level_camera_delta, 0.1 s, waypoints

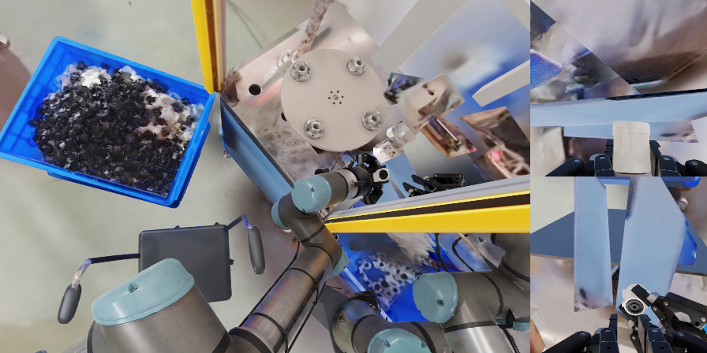R 453 614 120, -21 83 52, -75 20 -63, 25. L 424 699 160, 84 47 27, -21 -18 96, 37. Camera 1422, 13 97 20, 99 -13 0

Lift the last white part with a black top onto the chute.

R500499499500500500499 L501504499500500500463
